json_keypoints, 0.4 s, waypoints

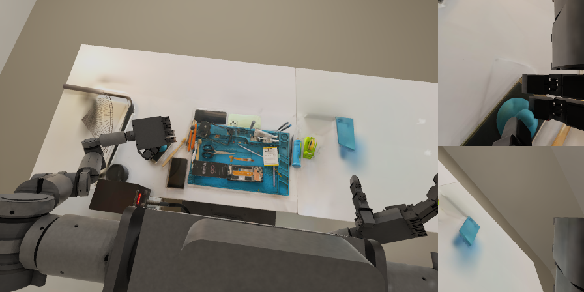R 250 -449 307, 93 1 -37, -2 100 -2, 162, tips -100 4 163, -213 -171 120, -192 -197 119, -51 -80 42, -35 -102 40. L 375 364 34, 17 22 -96, 87 -50 4, 20, tips -109 62 137, -104 83 135, -78 96 136, -47 84 40, -29 104 40. Camera 87 50 1035, 29 4 -96, 14 -99 0
{"right": {"points": [138.5, -449.9, 351.3, 251.3, -539.9, 308.2, 248.5, -357.9, 305.3], "thumb": [-100.5, 3.9, 163.2], "index": [-212.6, -170.7, 119.7], "middle": [-192.5, -197.2, 119.3], "ring": [-51.5, -80.1, 41.8], "little": [-35.2, -101.5, 40.1]}, "left": {"points": [354.5, 338.4, 149.7, 392.2, 354.4, 35.1, 357.5, 374.3, 33.5], "thumb": [-108.7, 61.9, 137.0], "index": [-104.1, 82.8, 134.6], "middle": [-78.3, 96.0, 135.9], "ring": [-47.0, 83.8, 39.7], "little": [-28.9, 103.8, 40.0]}}

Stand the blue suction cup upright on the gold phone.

{"right": {"points": [138.4, -449.9, 351.4, 251.3, -539.9, 308.3, 248.4, -357.9, 305.5], "thumb": [-100.5, 3.8, 163.2], "index": [-212.5, -170.6, 119.7], "middle": [-192.0, -196.9, 119.8], "ring": [-51.8, -80.3, 41.0]}, "left": {"points": [354.6, 338.3, 149.7, 399.2, 350.4, 35.5, 350.6, 378.1, 33.2], "thumb": [-108.4, 57.5, 140.6], "index": [-114.2, 94.6, 140.7], "middle": [-90.8, 111.7, 142.7], "little": [-29.1, 104.0, 39.2]}}
